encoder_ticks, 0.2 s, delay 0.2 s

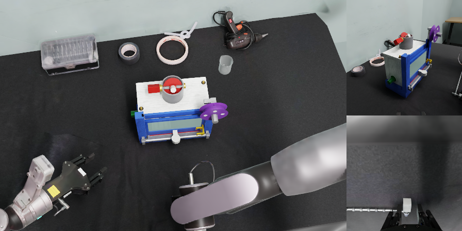R joints 88 12 -122 -104 -23 13 61, 336 -19 20, 28 0 -96, 3 100 0, 26. L joints -70 76 113 -100 -65 -24 -19, 438 204 115, 56 -77 -31, -81 -59 0, 35. Camera 88 58 1110, 41 -6 -91, -14 -99 0
3053,2186,661,867,1783,2193,2741,26,1257,2911,3333,911,1305,1775,1831,35

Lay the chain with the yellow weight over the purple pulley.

3050,2182,656,881,1787,2184,2733,0,1257,2911,3333,911,1305,1775,1831,36
